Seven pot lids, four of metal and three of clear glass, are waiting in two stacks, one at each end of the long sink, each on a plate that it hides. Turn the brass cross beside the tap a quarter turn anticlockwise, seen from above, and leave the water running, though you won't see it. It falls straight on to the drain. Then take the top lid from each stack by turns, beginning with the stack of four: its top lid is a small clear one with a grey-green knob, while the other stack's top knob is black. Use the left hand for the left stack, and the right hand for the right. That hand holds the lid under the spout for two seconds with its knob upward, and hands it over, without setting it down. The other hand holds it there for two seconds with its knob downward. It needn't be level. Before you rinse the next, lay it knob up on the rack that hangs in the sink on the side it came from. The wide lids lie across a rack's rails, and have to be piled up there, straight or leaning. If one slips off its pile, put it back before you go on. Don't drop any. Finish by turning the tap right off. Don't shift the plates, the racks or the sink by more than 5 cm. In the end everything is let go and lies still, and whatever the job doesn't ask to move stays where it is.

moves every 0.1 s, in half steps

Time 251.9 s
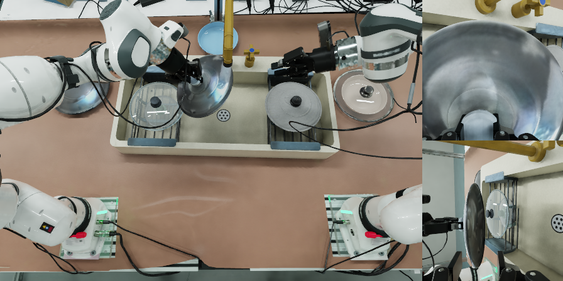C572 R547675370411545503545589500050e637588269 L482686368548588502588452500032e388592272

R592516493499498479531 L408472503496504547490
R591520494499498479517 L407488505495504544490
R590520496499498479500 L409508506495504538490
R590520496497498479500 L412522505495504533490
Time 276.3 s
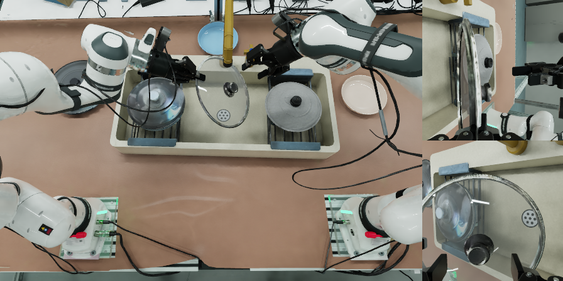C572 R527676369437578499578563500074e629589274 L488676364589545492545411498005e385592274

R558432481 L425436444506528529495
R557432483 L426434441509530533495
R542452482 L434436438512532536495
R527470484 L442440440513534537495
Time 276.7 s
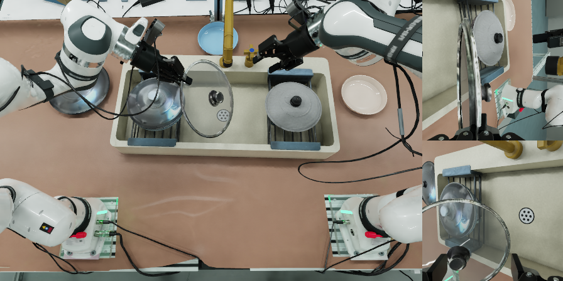C572 R534668369437578499578563500074e632588268 L479668354579558480557418488005e380590265

R514486484 L454446443515536538495
R508494484 L465452448517538539495
R505496485 L479460455521538541495
R504494486 L493466459522536542495
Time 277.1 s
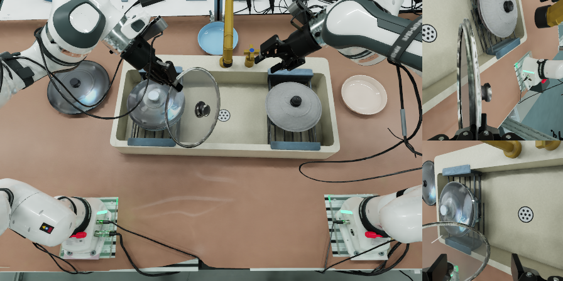C572 R534667368437578499578563500074e633588267 L473661344562572470566431471005e379589260

R503492488 L509472462525536541495
R504492491 L519474465526536539495
R504494495 L530478470529536538495
R504498497 L536482475529536536495
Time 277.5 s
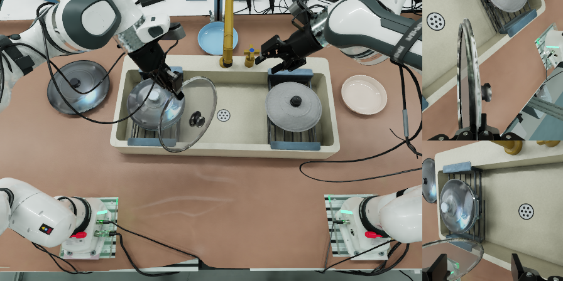C572 R535666367437578498578563500074e633588266 L475658335542585468570448451005e380589259

L546488482532538535495
L553494490533538533495
L563502497536538532495
L572506503536538531495
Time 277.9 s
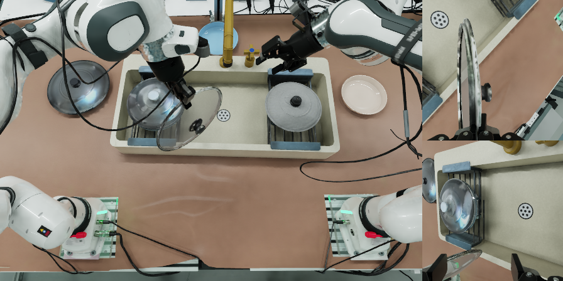C572 R535667367437578498578563499074e633588266 L481657328522594475566467432005e384590260

L578508508537538529496
L583510511538538527496
L586512514541536526496
L589512518542536524496
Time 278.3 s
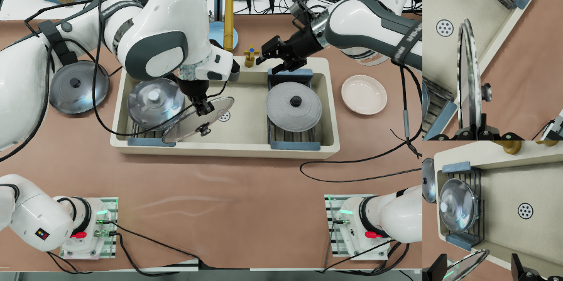C572 R535667367437578498578563499074e633588266 L490660324505599489555488417005e390591264

L589514522545538521496
L593516524547538518496
L593518528548538516496
L594518531549538512496
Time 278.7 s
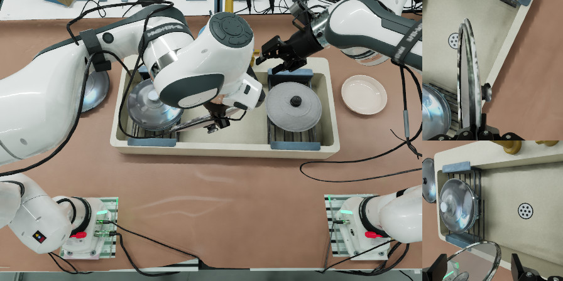C572 R535667367437578498578563499074e633588266 L499664323493599508539510409005e396593267

L589520536550538511496
L586520538551540509496
L578520541552540507496
L571520542553540505496
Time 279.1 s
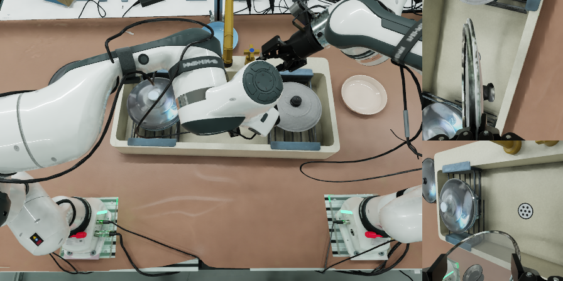C572 R535667367437578498578563499074e633588266 L508669326490595529523531408005e401594269

L557524543554540503495
L544526543555542501495
L525524545555542500495
L510522545555544500496
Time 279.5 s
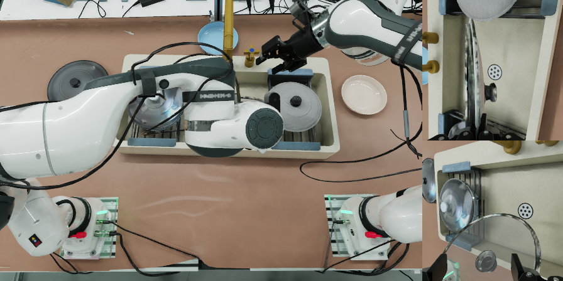C572 R535667367437578498578563499074e633588266 L512676332495586550508550414005e402595268

L488514543556542498496
L474504541553540496496
L468492536546536495496
L467482528537532496496
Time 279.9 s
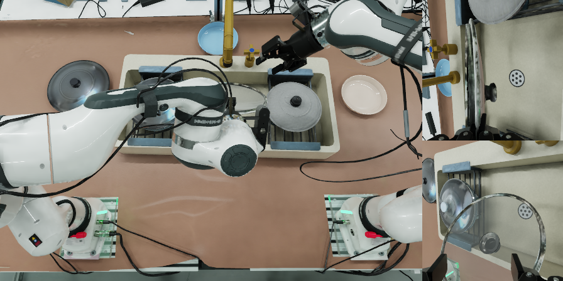C572 R535667367437578498578563499074e633588266 L509682338502575566497566425005e398593265

L472476522532528497496
L481474517529524496496
L490474513526522497496
L496474509522522495496
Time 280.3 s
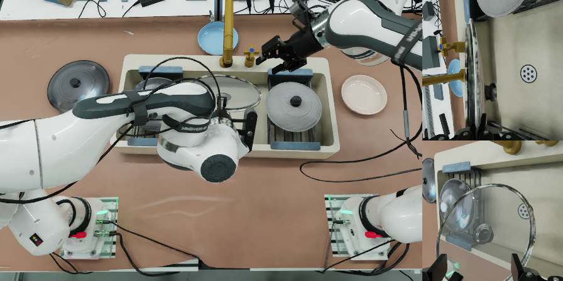C572 R535667367437578498578563499074e633588266 L504683341506569572494572431005e394592262

L498474508521522497496
L500474509521522497496
L498474508521522497496
L505472504517520497496
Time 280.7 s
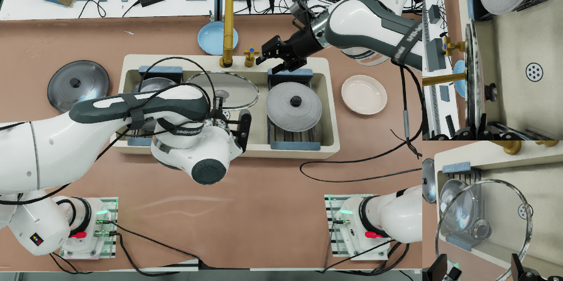C572 R535667367437578498578563499074e633588266 L501684342508566574493575434005e392591261

L509470500514518498496
L514468498514518498496
L517466497514518498496
L520466496514518498496
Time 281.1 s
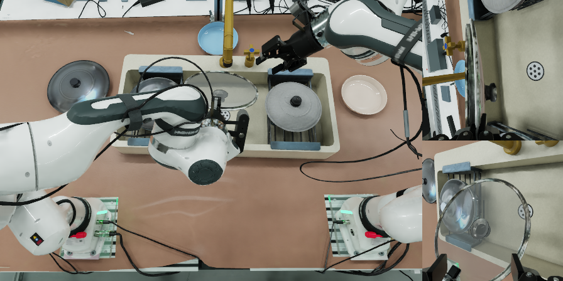C572 R535667367437578498578563499074e633588266 L501684343509565575492576435005e391591260

L517468497512516497496
L515470496512514499495
L508476497509510500496
L503486499506506501496
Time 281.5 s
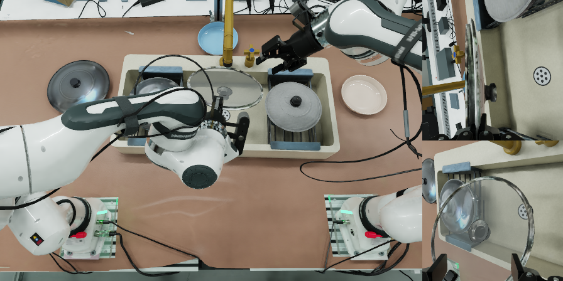C572 R535667367437578498578563499074e633588266 L502680342515562577489579439005e390591259

L503496499
hold
L504506500
L504504500
L504504500
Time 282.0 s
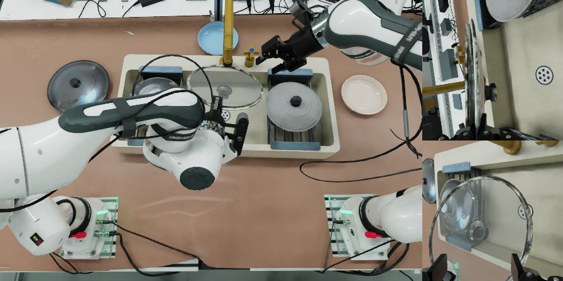C572 R535667367437578498578563499074e633588266 L502679342515561578488579440005e389590258

L504504500
L504504500
L504504500
L504504502
L504504502
L504504502
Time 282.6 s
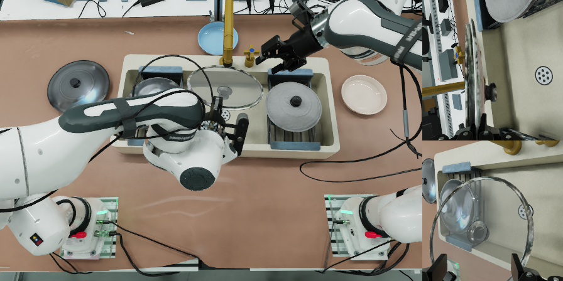C572 R535667367437578498578563499074e633588266 L502679342515561578488579440005e389591258

L504502502
L504500502
L504498502
L504496502
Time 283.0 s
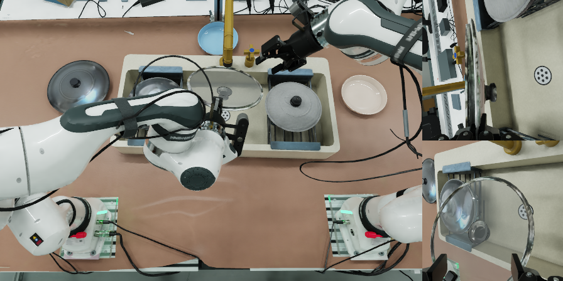C572 R535667367437578498578563499074e633588266 L502680342515561578488579440005e390591258

L504496502
L504496502
L504498502
hold
hold
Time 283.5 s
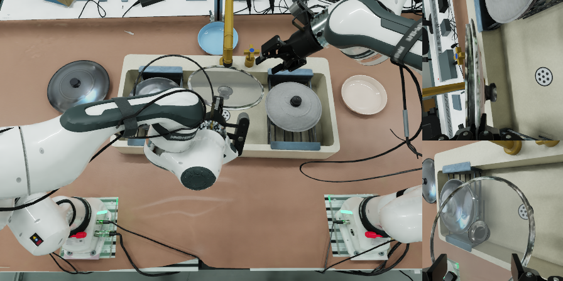C572 R535667367437578498578563500074e633588266 L503679342515561578489579440005e390591258

hold
hold
hold
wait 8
L523490484488492501495
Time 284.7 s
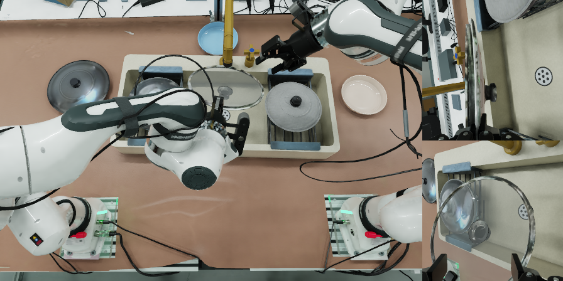C572 R535667367437578498578563500074e633588266 L503680342515561578489579440005e390591259

L547482471477484502495
L563476457464476505495
L573474448455474505495
L565478451452472504495
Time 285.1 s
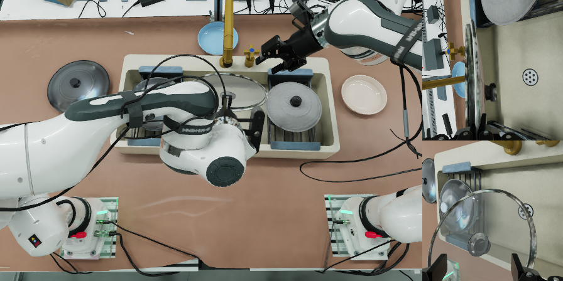C572 R535667367437578498578563500074e633588266 L508674336505572570497570428005e395592262

L554482457448472502495
L534484465449472500496
L520482467447472499496
L505480471449472496496
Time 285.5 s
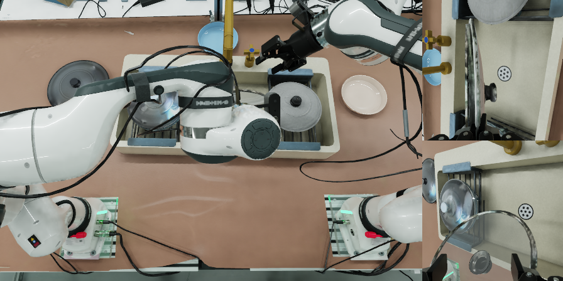C572 R535667367437578498578563500074e633588266 L512670331495586551510552415005e401594267

L492476474448472493496
L480476482449472491496
L469474490450472489496
L461474495451470486496
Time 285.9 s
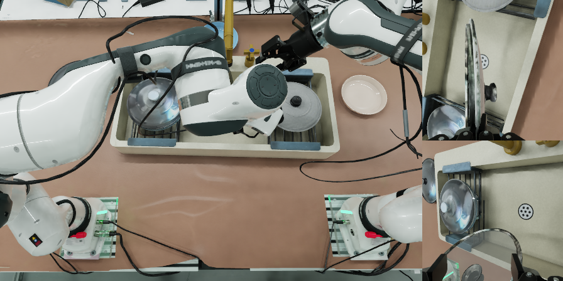C572 R535667367437578498578563500074e633588266 L508665328491595530527531409005e401595269

L453476496452470484496
L444474496454470480496
L437472497455470479496
L431470501457468475496
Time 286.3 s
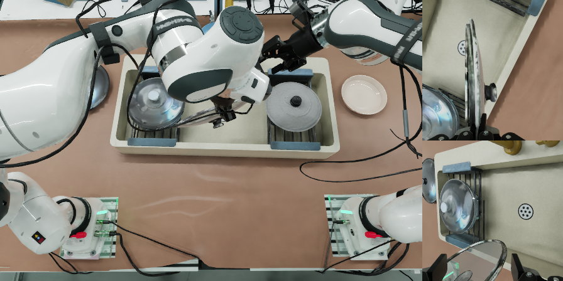C572 R535667367437578498578563500074e633588266 L500661329495600507544509411005e398594270

L426474503457468473496
L425482504460468472496
L422488505461466470496
L426494507464464469496
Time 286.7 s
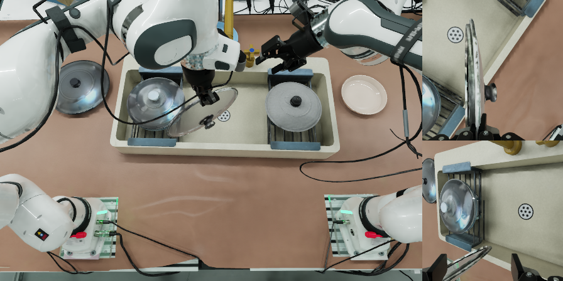C572 R535667367437578498578563500074e633588266 L490657332506599488559487420005e392592268

L429496511465464466496
L434500513466464464496
L440500518467462462496
L451504523469460459496
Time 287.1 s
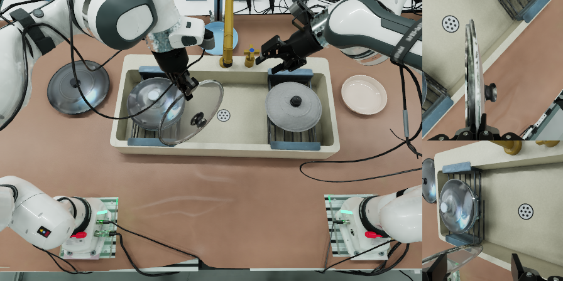C572 R535667367437578498578563500074e633588266 L479656335521594475569467435005e385590265

L460508530471460458496
L470512535475458455496
L478516538476458453496
L488520543478456452496
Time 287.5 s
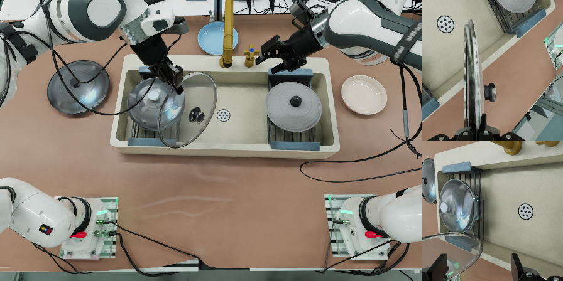C572 R535667367437578498578563500074e633588266 L473658341542585469572448453005e382590263

L496522547478454452496
L507526552481454451496
L514530555483452452495
L529534560485452451495
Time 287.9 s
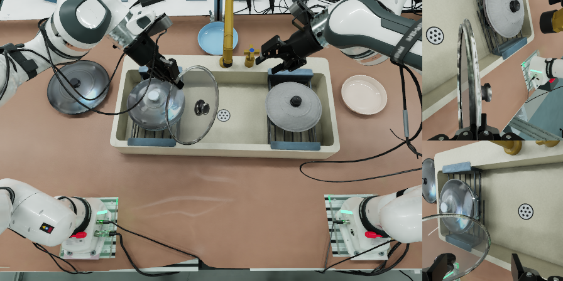C572 R535667367437578498578563500074e633588266 L474663349563572471567431472005e380590264

L538538564487452452495
L547544569488454455495
L552548573489456457495
L552548569491460463495
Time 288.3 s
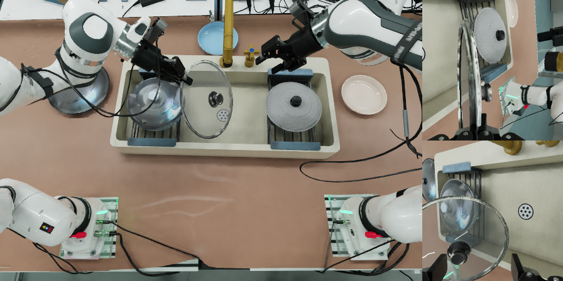C572 R535667367437578498578563500074e633588266 L481669356580557481556418487005e381590267

L550542563493464468495
L546536553495468473495
L530520539496476480495
L524514533495478482496
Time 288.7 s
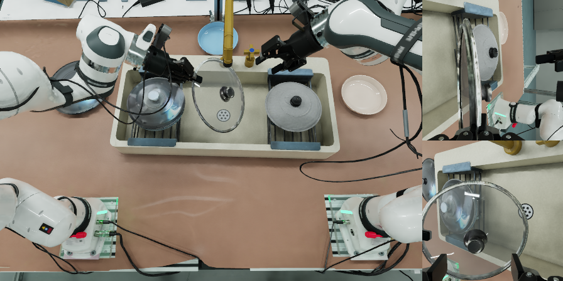C572 R535667367437578498578563500074e633588266 L487675362586549488549413493005e385591272

L519508531497480483495
L518504533497478483495
L516508532498480486496
L514508531497480488495
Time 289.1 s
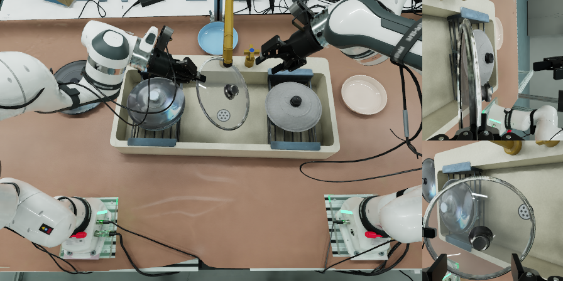C572 R535667367437578498578563500074e633588266 L490677363589545491545411495005e386592274

L513510528497482488495
L512508530497482488496
L512508530497482488496
L508504530499482488495
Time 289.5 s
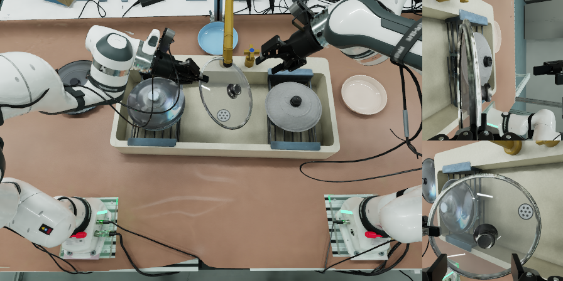C572 R535667367437578498578563500074e633588266 L493678364590543493543410497005e387592276

L502502528498484490496
L500498524497486492495
L498496523497486492495
L498494523497486492495
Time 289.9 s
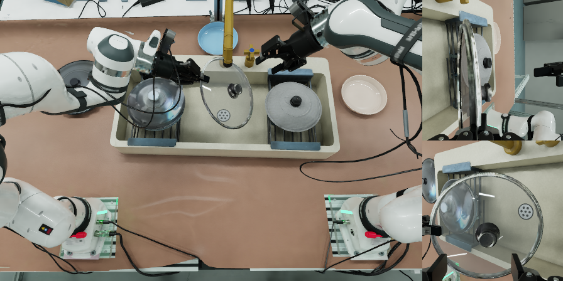C572 R535667367437578498578563500074e633588266 L493679365590543494542410497005e387593276

L498494523497486492495
L497496521497488492495
L498498514498492495495
L497500507499494497495
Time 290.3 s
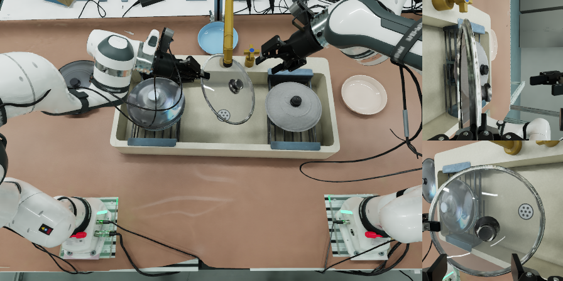C572 R535667367437578498578563500074e633588266 L493678368592540498540408500005e387593277

L495500502
L496500498
L495498496
L496498494
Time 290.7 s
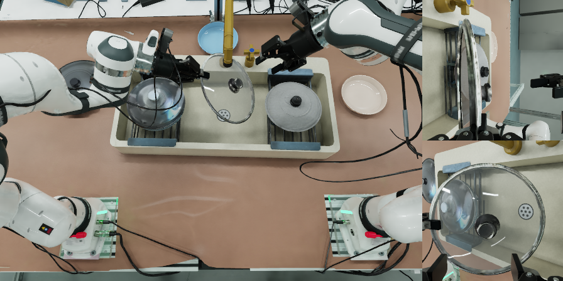C572 R535667367437578498578563500074e633588266 L493679368592540499540408501005e388593277

L498496495
L498496495
L497494496
L497494496
L497494496
L497496496
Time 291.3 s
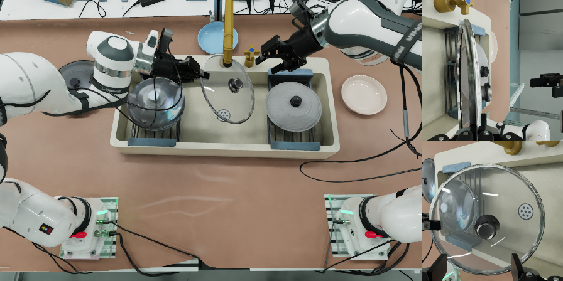C572 R535667367437578498578563500074e633588266 L493678368592540499540408500005e387593277

L499498497
hold
hold
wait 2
R485520499502502501500
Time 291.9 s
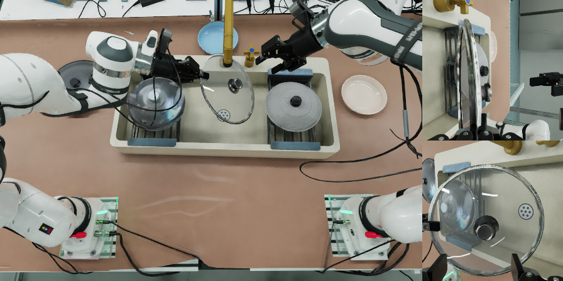C572 R535667367437578498578563499074e633588267 L493678367592540499540408500005e387593276

R470540499
R456558499
R447570499503502499500
R445572500
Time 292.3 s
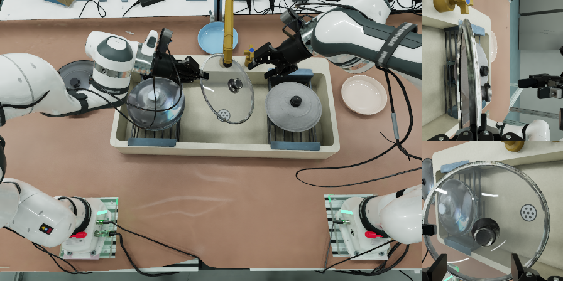C572 R529674366437577498577563499074e631589270 L493678367592540499540408500005e387593276

R445570503504504500500
R450564503
R457554502
R464544501
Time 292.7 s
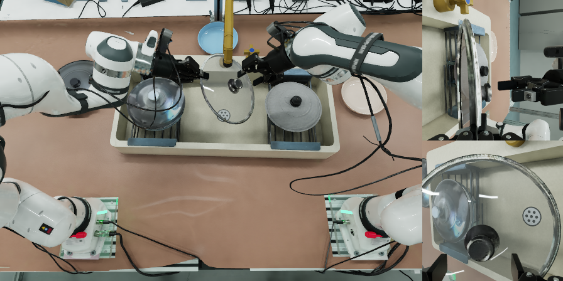C572 R522684366437578500578563498074e627590276 L493678367592540499540408500005e387593276

R477526502
R479518503
R480512506504502502500
R478512505
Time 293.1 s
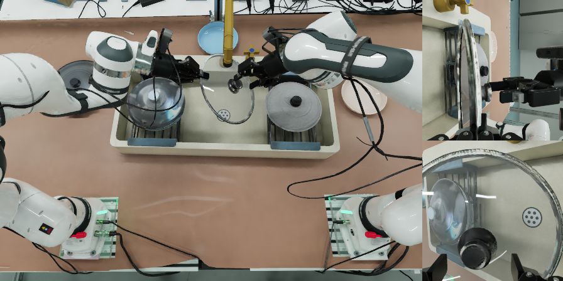C572 R520688366437578500578563498074e625591278 L493678367592540499540408500005e387593276

R478512505
R478512505
R478512505504500500500
R478510505
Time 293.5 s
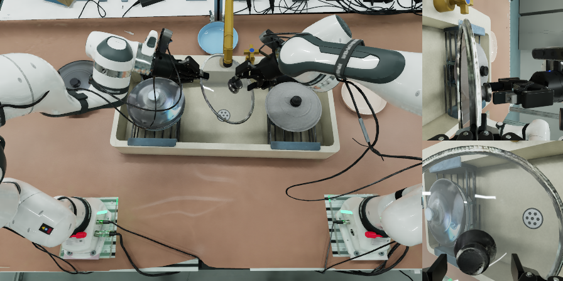C572 R518691366437578501578563498074e624591279 L493678367592540499540408500005e387593276

R480506506
R481502507
R485496508
R487494509
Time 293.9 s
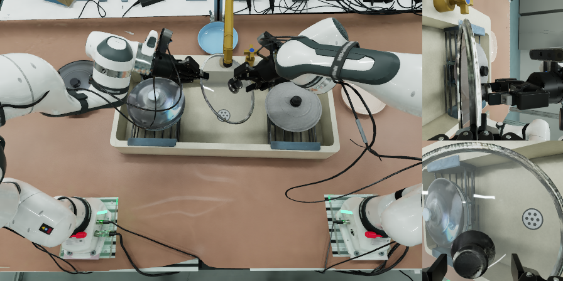C572 R517692366438578501578562499074e623591280 L493678367592540499540408500005e387593276

R487492509
R488492507
R488494506
R491496505
R496498503
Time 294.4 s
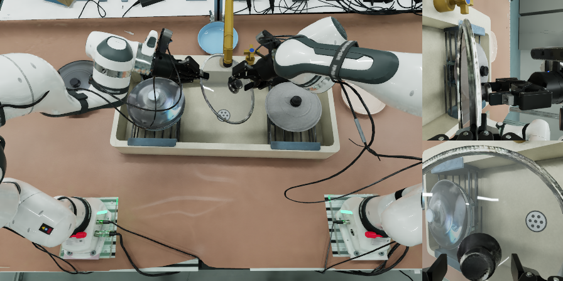C572 R516691366437578502578563499074e623592281 L493678367592540499540408500005e387593276

hold
hold
hold
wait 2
R503500499500500500460
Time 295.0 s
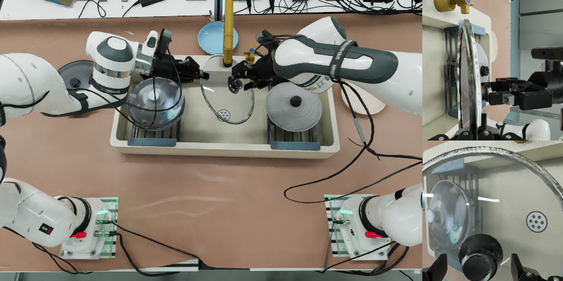C572 R515692367437578502578563499074e622592281 L493678367592540499540408500005e387593276

R503500499500500500460
R503500499500500500460
R503500499500500500460
R501498498500500500460
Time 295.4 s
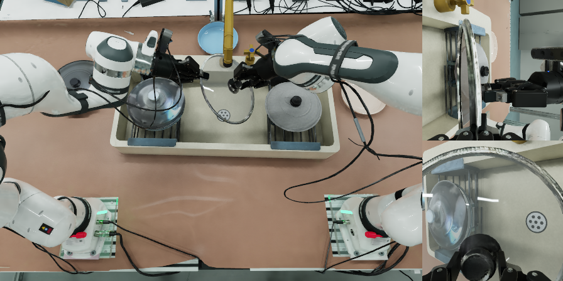C572 R516692367437578502578563499046e622592281 L493678368592540499540408500005e387593276

R501498498500500500460
R501498498500500500460
hold
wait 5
L500498500500502500537
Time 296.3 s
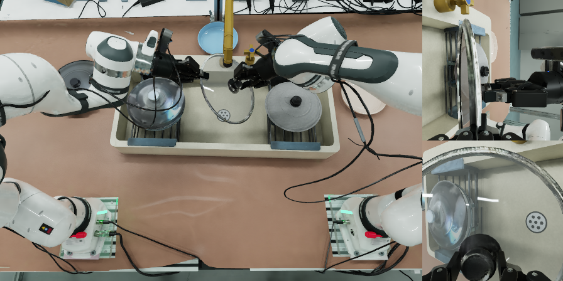C572 R516692367437578502578563499046e622592281 L493678368592540499540408500005e387593276

L500498500500502500537
L500498500500502500537
L495508497499500502525
L491518496496500503513
